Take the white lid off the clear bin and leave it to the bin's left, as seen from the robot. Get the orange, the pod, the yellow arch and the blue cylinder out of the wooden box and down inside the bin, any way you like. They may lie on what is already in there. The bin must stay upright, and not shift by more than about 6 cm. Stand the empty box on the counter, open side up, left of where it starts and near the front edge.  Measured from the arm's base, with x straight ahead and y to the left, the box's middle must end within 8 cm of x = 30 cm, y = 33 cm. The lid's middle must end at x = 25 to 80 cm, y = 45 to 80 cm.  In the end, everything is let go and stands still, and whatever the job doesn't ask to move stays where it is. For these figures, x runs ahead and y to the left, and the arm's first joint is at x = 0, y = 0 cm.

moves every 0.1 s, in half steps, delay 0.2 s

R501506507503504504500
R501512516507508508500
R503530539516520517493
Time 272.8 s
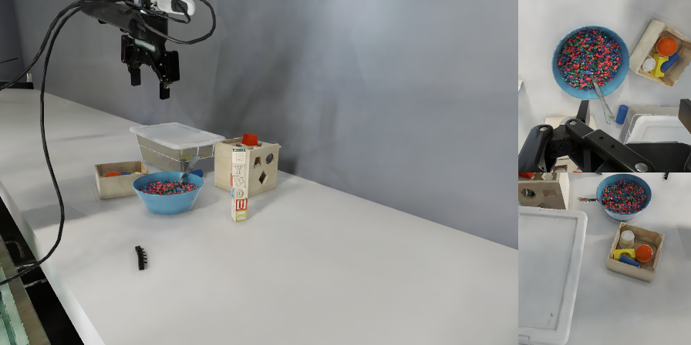C518 R438516430489596526417477550088e345445348

R509546560525530526493
R514564578535540534487
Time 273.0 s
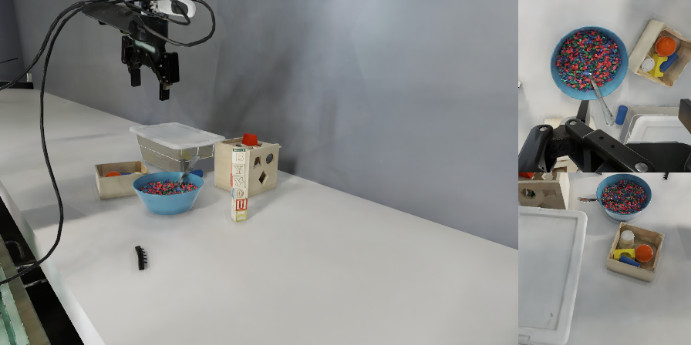C518 R438518431487595528419473552087e345445349

R516574587538544541494
R517578595539548543488
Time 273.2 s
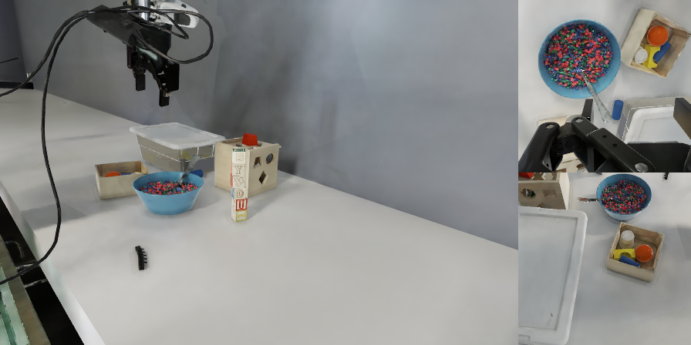C518 R438521436483591537426463556080e348444350

R516578596539548543494
R518576597539548543487
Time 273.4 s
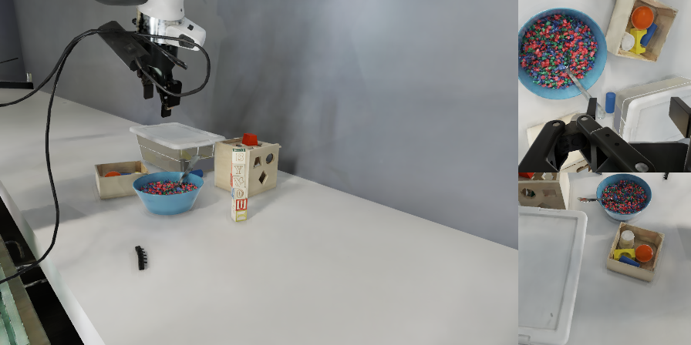C518 R439527443478584549438449559074e353443353

R519574594537548542491
R520572587537546538488
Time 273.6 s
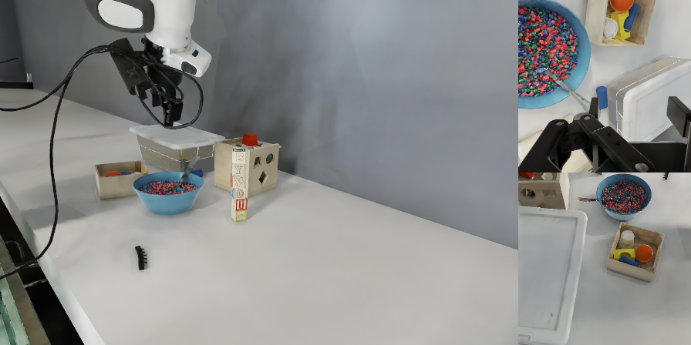C518 R440533451475575561453436560067e358442356

R522568579535542534495
R520554561525532526494
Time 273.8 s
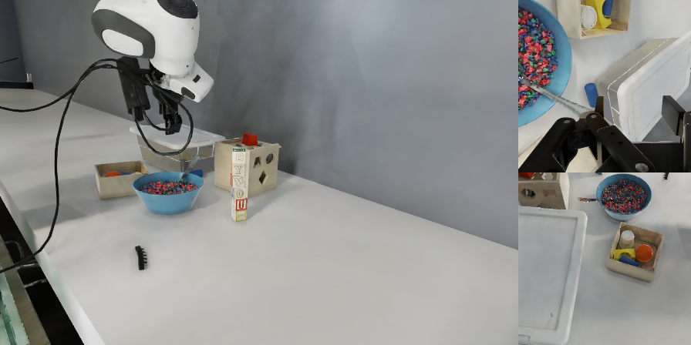C518 R440538458475566571468425558060e363441360

R519542544518524518500
R517522526510514507500
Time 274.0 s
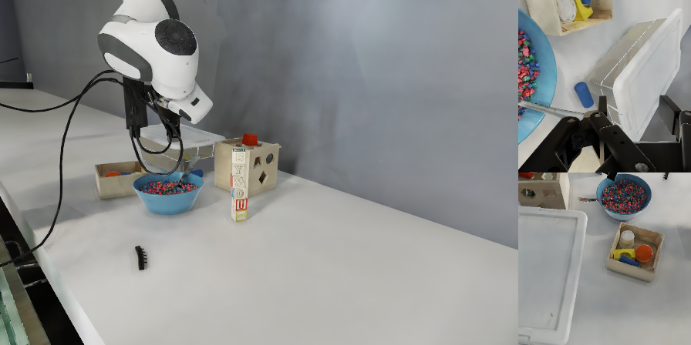C518 R441543463476557578481418554055e367441365

R513506515505508503500
R512496508504504500500
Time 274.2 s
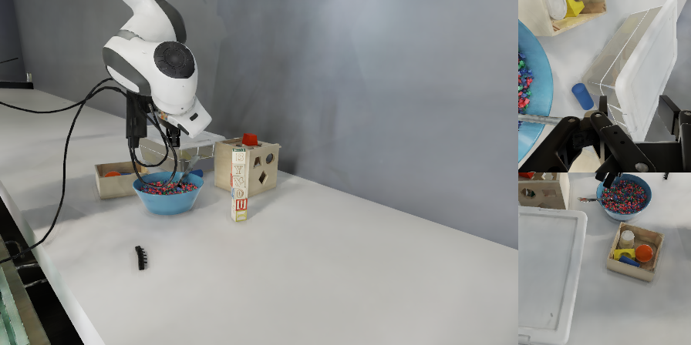C518 R441546465478555581487416553054e369441368

R513492506505504498500
R513492506
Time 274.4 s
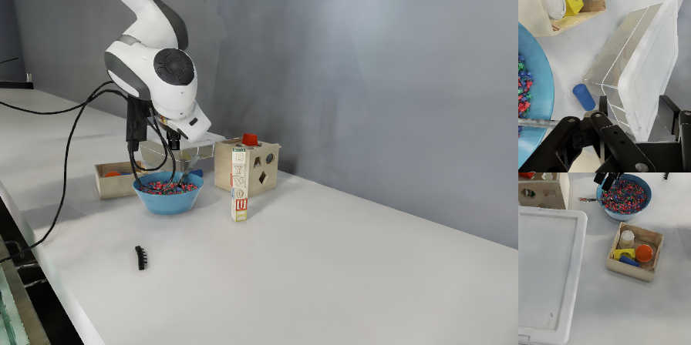C518 R441547465478554581488416553054e370441369

R510492507
R508494506
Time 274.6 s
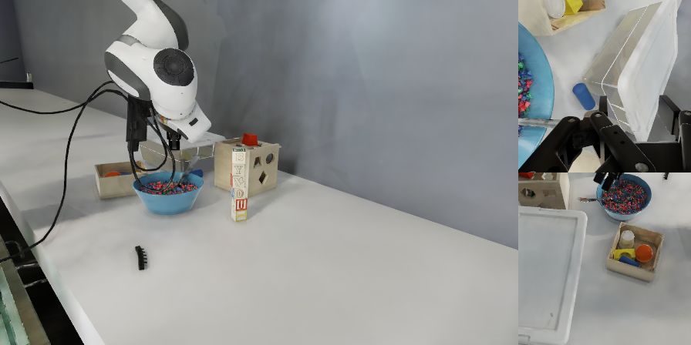C518 R442547465478554581488416552054e370441369

R506496505
R505496503
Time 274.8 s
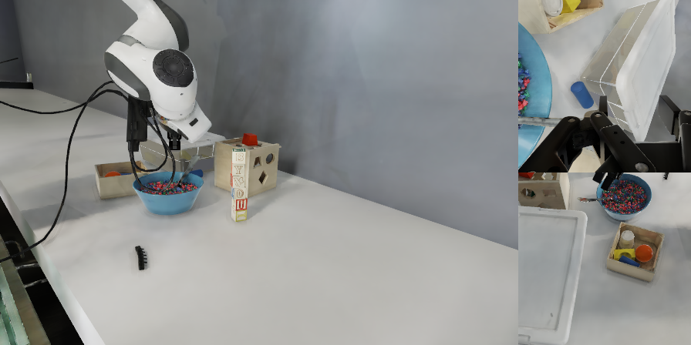C518 R442546466479553582488415552054e370441369

hold
hold
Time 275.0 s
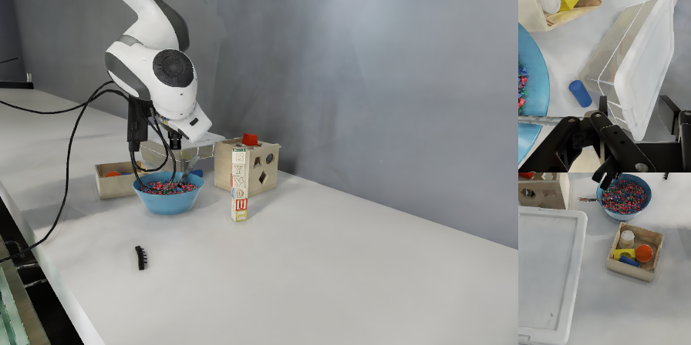C518 R443546466479553582488415551054e370441369

hold
hold
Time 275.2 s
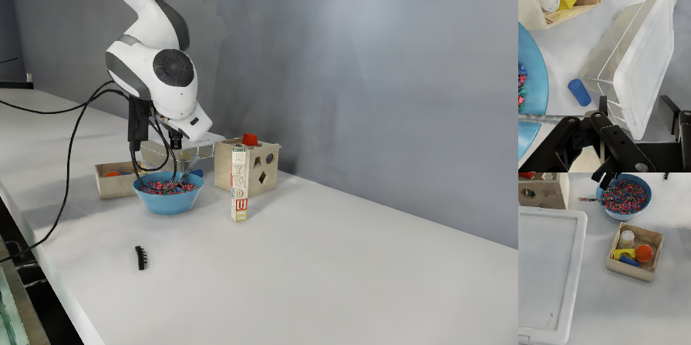C518 R443546466480553583488415551054e370441369

hold
R496508505
R493512510502500501500
R485530522508498502500
R478548532512498503500
R470560543517498506500
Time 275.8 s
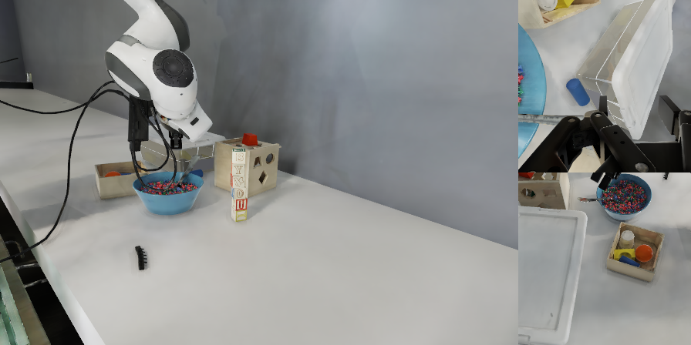C518 R443546468480551584488414550054e371441370

R465566550521496508500
R468558553521496508500
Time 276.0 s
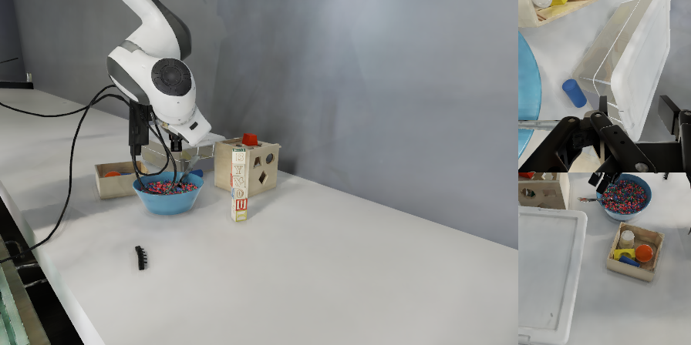C518 R441549471480548586488412546054e373442374

R473548556521496508500
R480532555517496506500
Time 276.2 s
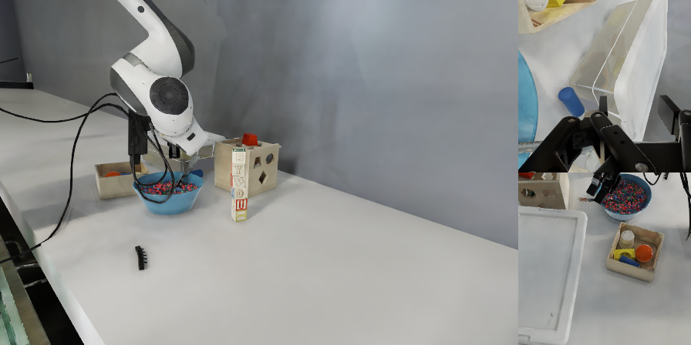C518 R439553475479542588490409541054e376442380

R486518553513496504500
R490510548507496503500
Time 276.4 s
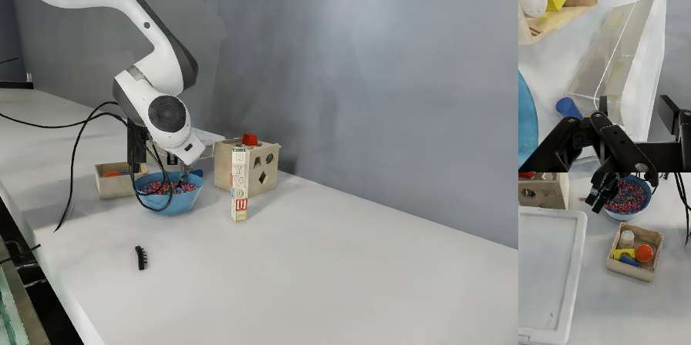C518 R437557479478538590491407537054e378444386

R489504546505498504500
R490500535
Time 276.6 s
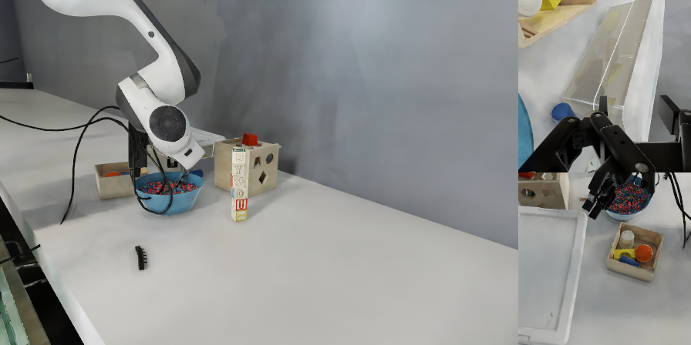C518 R436558481478536591491407535054e379444389

R490500526
R493500514
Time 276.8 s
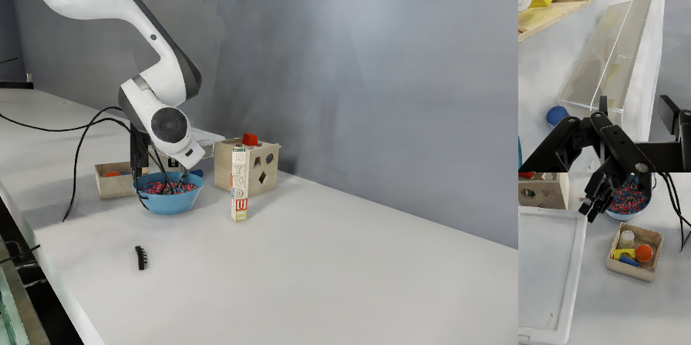C518 R436558485478535591491406534054e379445391

R494500508
R495500506
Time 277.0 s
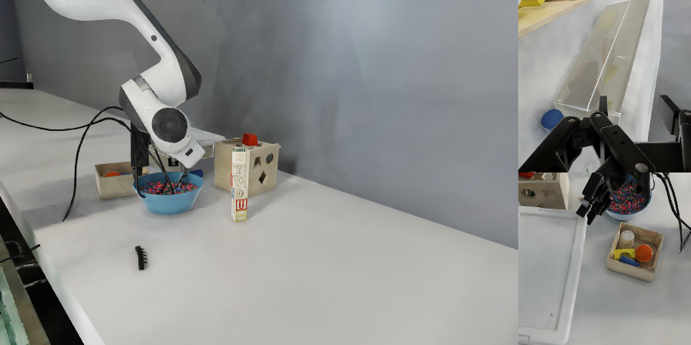C518 R435558486478535591491406534054e379445392

R493500505
R493500505
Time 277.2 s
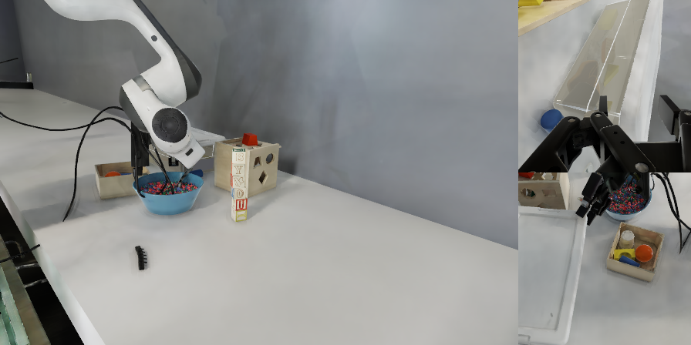C518 R435558487478535591491406534054e379445392

R493500505
R494500504
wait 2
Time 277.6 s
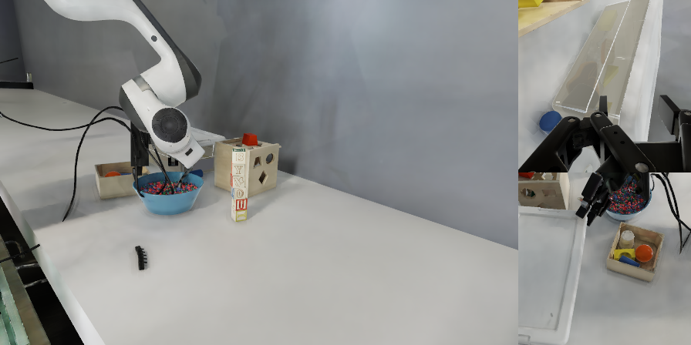C518 R435558487477535591491406534054e379445392

R504498497
R504498497
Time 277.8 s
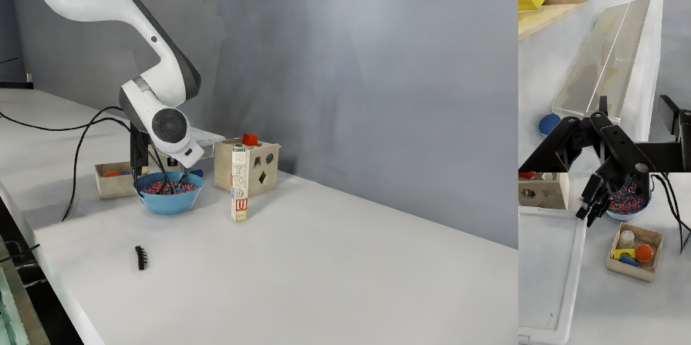C518 R434558487477535591491406534054e379445393

hold
hold
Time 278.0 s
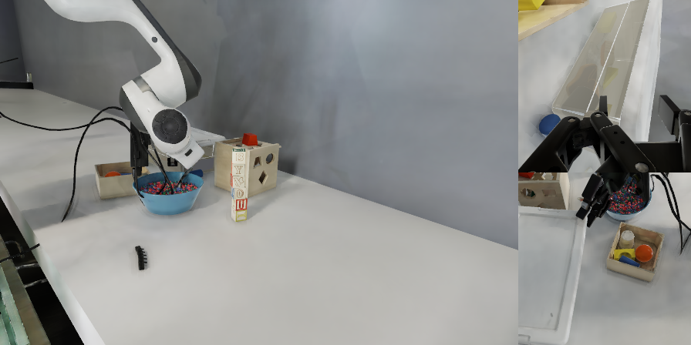C518 R435558487477534591492406533054e380445393

hold
hold
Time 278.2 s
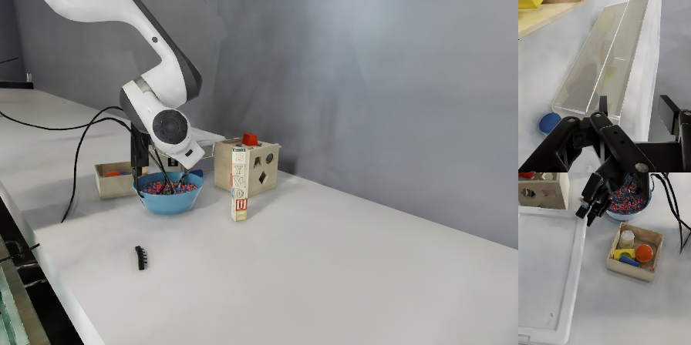C518 R435558487477534591492406533054e380445393

hold
hold
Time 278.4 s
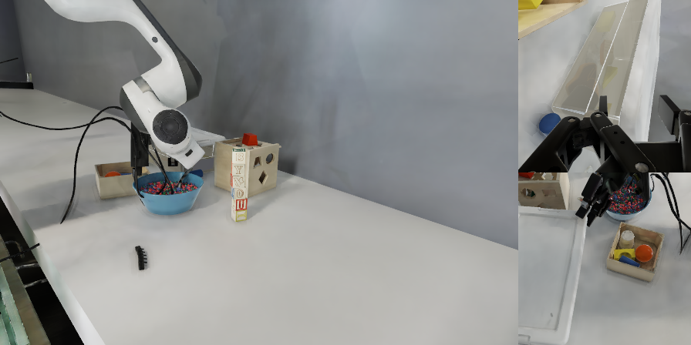C518 R435558487477534591493406533054e380445393

hold
R500500500501498498460
R500500500501498498460
R500500500500498500460
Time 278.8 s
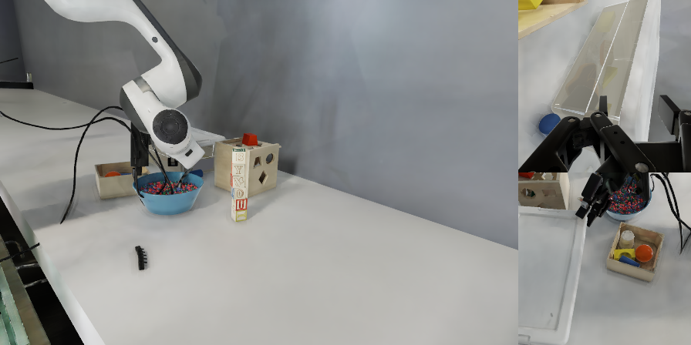C518 R435558487477534591493406533052e380445393

R501502498498500499460
R499502497498500499467
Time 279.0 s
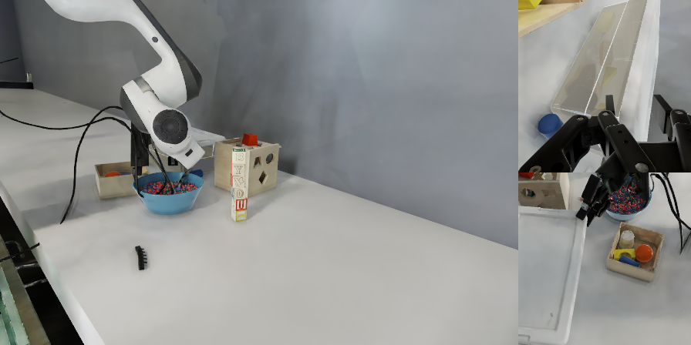C518 R435558487477534591492406533033e380445393

R499502497498500499473
R499504497498500499473
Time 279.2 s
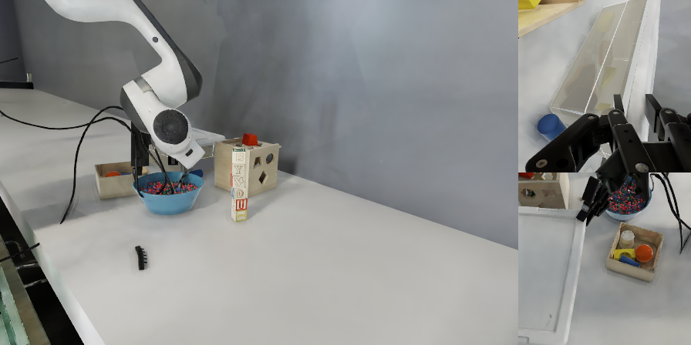C518 R435558487477534591493406533027e380445393

R499504497498500499473
hold
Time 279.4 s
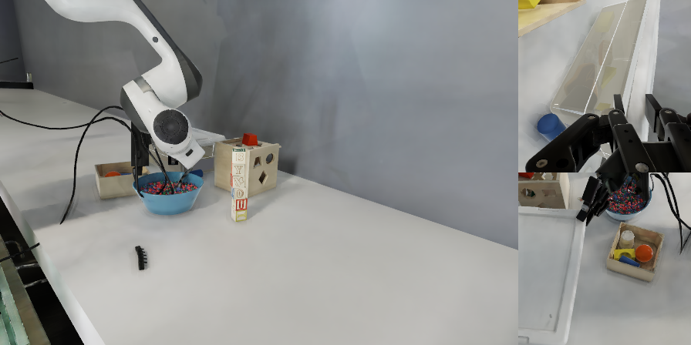C518 R435558487477534591493406533027e380445393

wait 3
R498494499503500499490
R498484499506500501490
R496456503521500503490
R496428505532500507490
R487402514542500509490
R481390522545502508476
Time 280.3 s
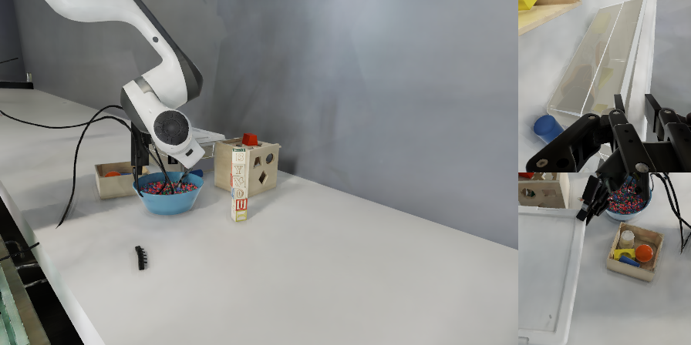C518 R434554488475528593494404528024e380445392

R453392542539502507479
R427398556531504506483
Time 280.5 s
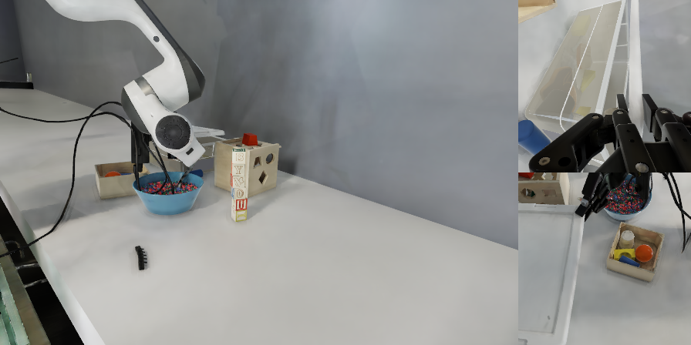C518 R434547489474518595497402518018e380445391

R393410575524502505484
R369418584519500502484
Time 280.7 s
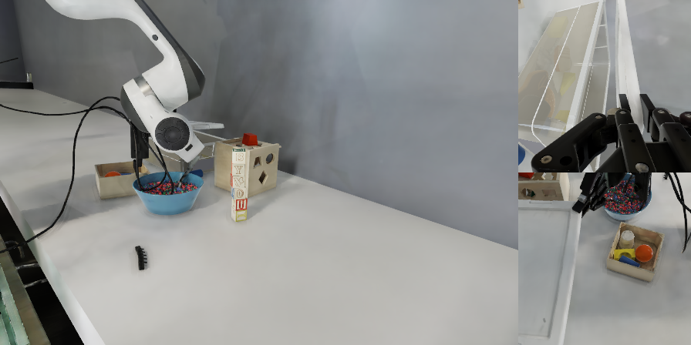C518 R431542493474512596498401512016e379445390

R354438587513498500484
R345452588509496500490
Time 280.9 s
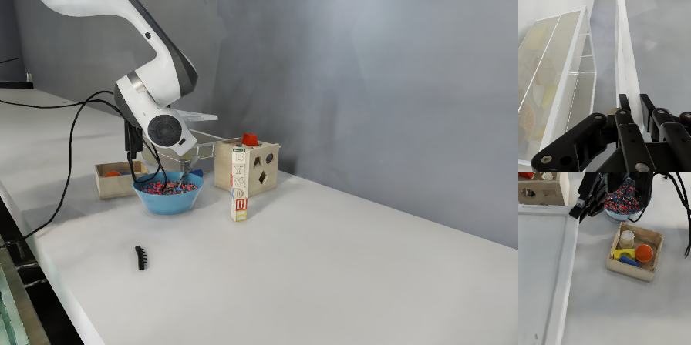C518 R422538500472508596499400508016e376444388

R343464587507494499490
R346470586504494500490
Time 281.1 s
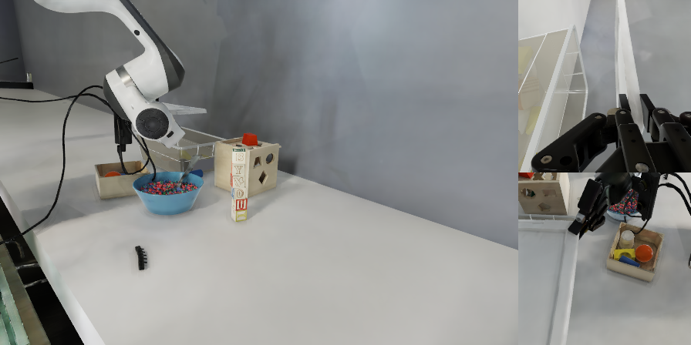C518 R410535508470507595499400507016e373443387

R351480588503494499490
R357488591501494498490
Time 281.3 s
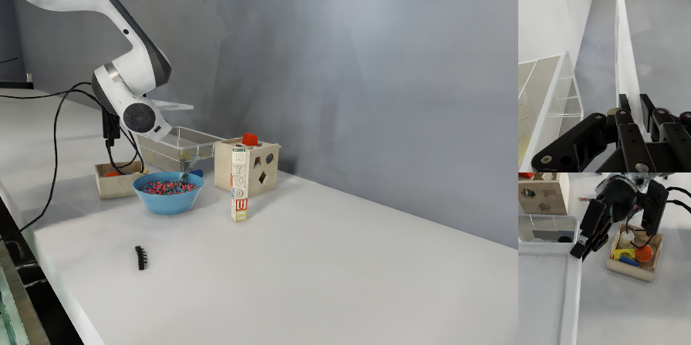C518 R398534515467508594499400508016e371442388

R366502600496492494490
R373520608492490494490
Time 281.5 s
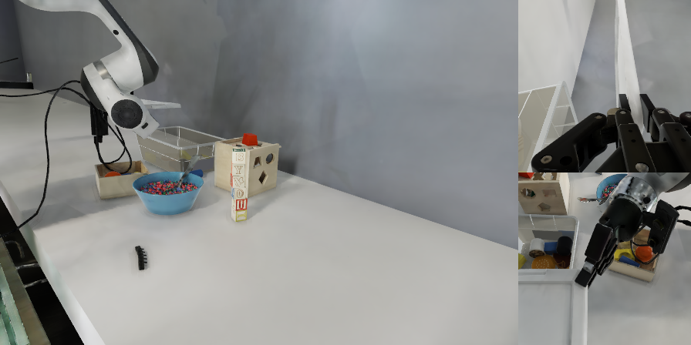C518 R386534521464509593499400509016e368442389

R387540610488490492490
R398556611486492491490
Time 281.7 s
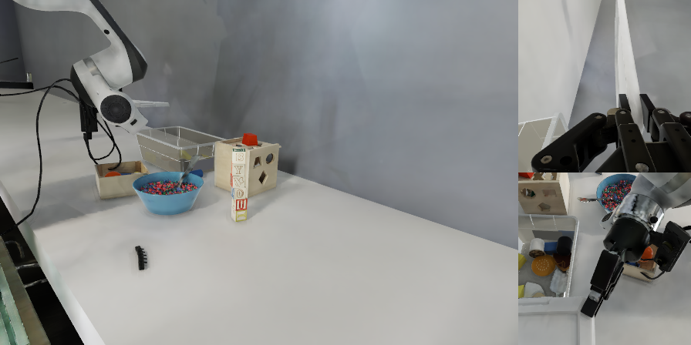C518 R375535527461512591496401511016e367443392

R420570601484496492490
R438578592484498492490
